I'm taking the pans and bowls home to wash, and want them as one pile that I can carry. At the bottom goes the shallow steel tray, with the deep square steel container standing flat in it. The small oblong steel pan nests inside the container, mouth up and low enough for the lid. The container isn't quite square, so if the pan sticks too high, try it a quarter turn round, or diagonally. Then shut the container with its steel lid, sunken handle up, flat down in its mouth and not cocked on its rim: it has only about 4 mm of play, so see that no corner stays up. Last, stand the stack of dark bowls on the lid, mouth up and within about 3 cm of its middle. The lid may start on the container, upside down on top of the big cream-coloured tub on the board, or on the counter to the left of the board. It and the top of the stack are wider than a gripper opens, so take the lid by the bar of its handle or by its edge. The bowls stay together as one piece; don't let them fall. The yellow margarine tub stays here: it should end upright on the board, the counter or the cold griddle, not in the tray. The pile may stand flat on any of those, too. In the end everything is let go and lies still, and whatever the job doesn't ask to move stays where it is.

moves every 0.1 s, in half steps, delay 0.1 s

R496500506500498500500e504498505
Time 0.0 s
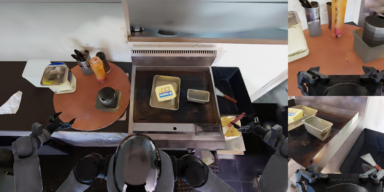C565 R639751326460559570587502549102e618720202 L379749335532558575591502459102e380717192

R483498522500492500500e514492518
R465494545501482497500e531486537
R446490568501474497500e542476559
R428488582501466497500e552468578
R414490590500460496500e554458594
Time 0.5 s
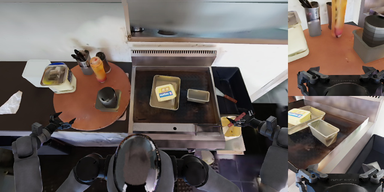C565 R630749336451559564579501561102e624716212 L379749335532558575591502459102e380717192

R400490593499456492500e552448610
R389492592498454490500e547438623
R380494586498452490500e536428634
R378498576496450486500e522420642
R376504566493450483500e507414648
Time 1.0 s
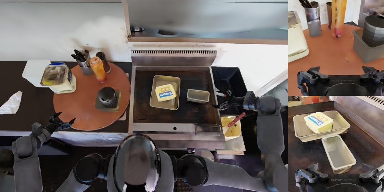C565 R602746359434564540548496587102e634701241 L379749335532558575591502459102e380717192

R377504558493452483500e489408647
R390504548493456479500e473402639
R399506539495458478500e457406632
R407508532495460476500e443408623
R422510526495464476500e433414610
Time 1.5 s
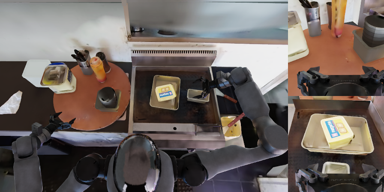C565 R573748371436576508508496600102e629678276 L379749335532558575591502459102e380717192

R431508522497468477500e429422594
R447508518498474479500e428432577
R456506514499478481500e433444562
R468504511499482483500e442456548
R478502509499488487500e454468534
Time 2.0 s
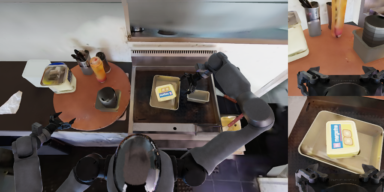C565 R556750376452587491480500598102e613661298 L379749335532558575591502459102e380717192

R488500507500494494500e472482520
R497500503e489494509
hold
hold
hold
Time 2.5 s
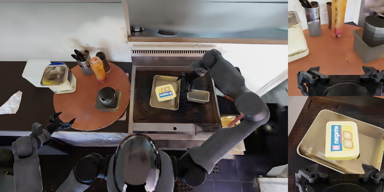C565 R555750377455589489478501597102e607658302 L379749335532558575591502459102e380717192

hold
R489518505501500497500
R475536508501500493500
R472550501498498494500
R475554497
R478552494497500508500
R475546491495498515500e500524515
